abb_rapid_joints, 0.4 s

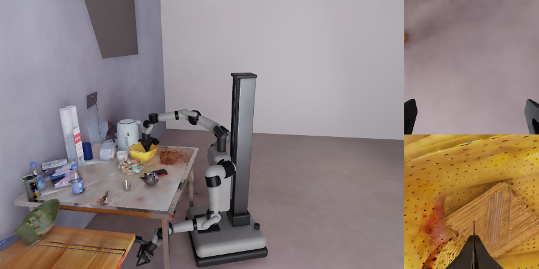R joints -118 36 -113 -52 37 -45 -82, 499 -250 48, 1 0 -100, 75 67 1, 1. L joints 5 14 -1 -97 0 40 1, 589 276 -406, 73 14 -67, -2 -98 -22, 89. Torso joints 120. Base. Camera 486 1583 825, -19 -92 -34, -98 20 0
T_ROB_R: MoveAbsJ [-117.7,36.2,-112.7,-51.7,36.9,-45.2,-82.1], vmax, fine, tool0;
T_ROB_R: g_MoveTo 0.5;
T_ROB_L: MoveAbsJ [5.5,14.0,-0.8,-96.5,-0.4,40.1,1.0], vmax, fine, tool0;
T_ROB_L: g_MoveTo 88.9;
Set_torso [120.0];
Set_base [0.0,0.0,0.0];

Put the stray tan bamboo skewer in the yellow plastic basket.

T_ROB_R: MoveAbsJ [-117.7,36.2,-112.9,-52.1,36.8,-44.9,-81.7], vmax, fine, tool0;
T_ROB_R: g_MoveTo 0.1;
T_ROB_L: g_MoveTo 88.8;
